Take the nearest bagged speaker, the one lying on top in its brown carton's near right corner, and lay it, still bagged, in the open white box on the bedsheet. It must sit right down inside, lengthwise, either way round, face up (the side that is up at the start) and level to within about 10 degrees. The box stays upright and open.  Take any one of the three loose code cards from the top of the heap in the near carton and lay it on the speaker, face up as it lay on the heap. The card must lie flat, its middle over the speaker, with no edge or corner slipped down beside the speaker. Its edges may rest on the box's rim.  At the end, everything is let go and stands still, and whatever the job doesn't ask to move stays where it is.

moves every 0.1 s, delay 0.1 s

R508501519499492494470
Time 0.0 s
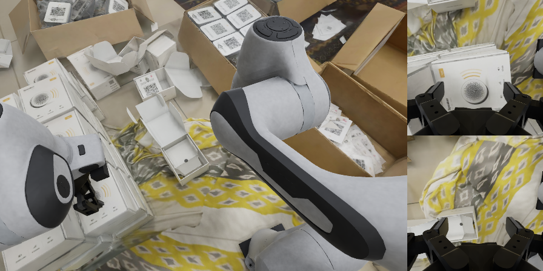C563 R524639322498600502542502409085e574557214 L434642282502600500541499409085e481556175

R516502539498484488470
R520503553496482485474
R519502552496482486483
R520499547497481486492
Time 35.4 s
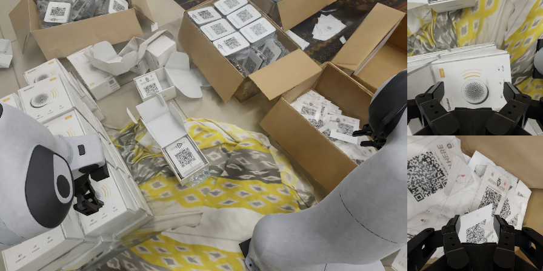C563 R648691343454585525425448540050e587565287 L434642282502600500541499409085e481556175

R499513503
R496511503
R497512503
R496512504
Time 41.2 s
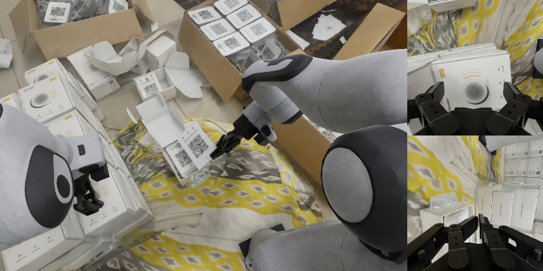C563 R507675316433553449457416468006e557551267 L434642282502600500541499409085e481556175

R484508498500497502494
R490505500500498501494
R497503501
hold
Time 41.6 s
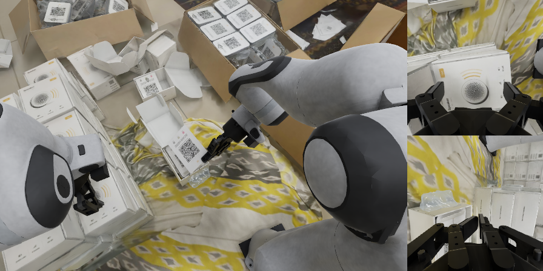C563 R502677315433552447459415467006e554552271 L434642282502600500541499409085e481556175

hold
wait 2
R497508501
R495513502499500500494
R494515502498500500494
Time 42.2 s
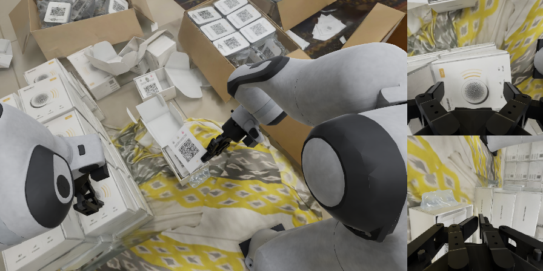C563 R502678315434553447459415467006e554553272 L434642282502600500541499409085e481556175

R496512503
R497508503
R497507502
R497508501
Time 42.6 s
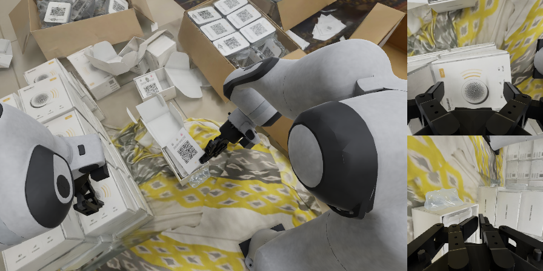C563 R500683316434552446459414469006e551555278 L434642282502600500541499409085e481556175

R498508501499500500494
R499507501
R499506501
R499503501
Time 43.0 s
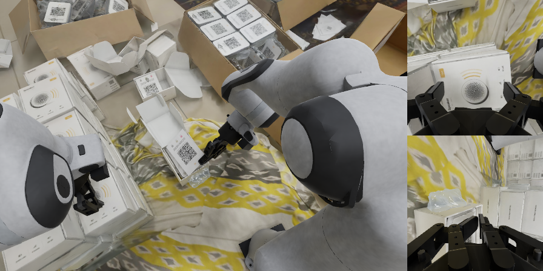C563 R500686316434551445459414469006e551556280 L434642282502600500541499409085e481556175

hold
hold
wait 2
R500501500500500500526
R500502500500500500526
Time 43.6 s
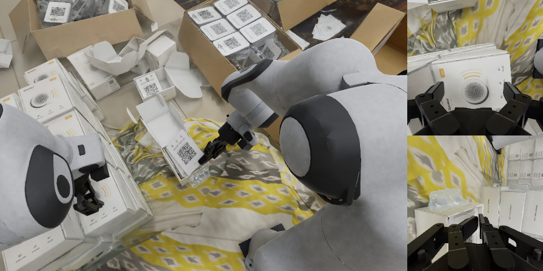C563 R500686316434551445459414469008e550556280 L434642282502600500541499409085e481556175

R501504501504500494524
R503505502508500488515
R503502500510499484506
R503500499510500485500
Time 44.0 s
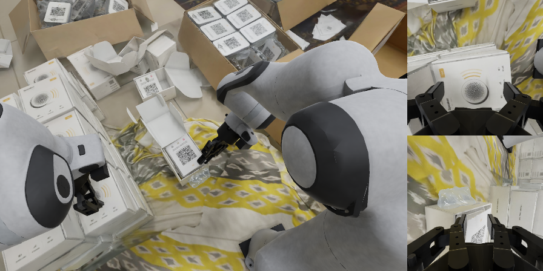C563 R500688317440562450450422463032e550555277 L434642282502600500541499409085e481556175

R509501503506500491500
R512499504502500497500
R516495508499500500540
R516491510500500500540
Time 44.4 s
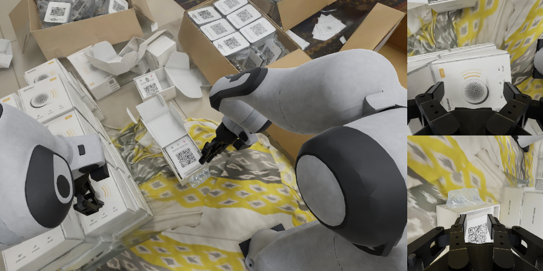C563 R504688319447572455442430457035e552552269 L434642282502600500541499409085e481556175

R514480509500500500540
R514470507500500500540
R515463507499500500532
R515464507499500499524
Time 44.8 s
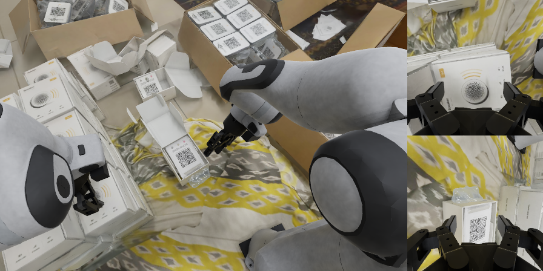C563 R509677323447572455442430457070e556551265 L434642282502600500541499409085e481556175

R514468507499500499515
R514467507500500499506
R509479504
R505493500
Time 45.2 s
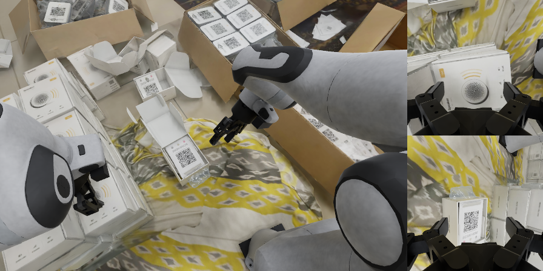C563 R514665327447572456442431457085e559549259 L434642282502600500541499409085e481556175

R500504497
R500503499
hold
hold
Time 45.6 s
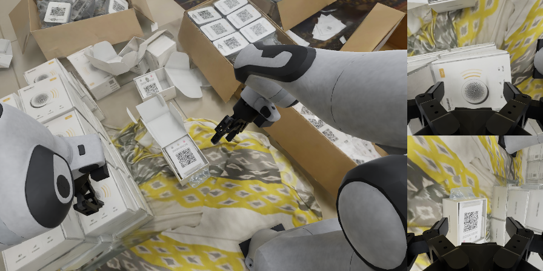C563 R514666326447572455442431457085e559549258 L434642282502600500541499409085e481556175

hold
hold
hold
hold
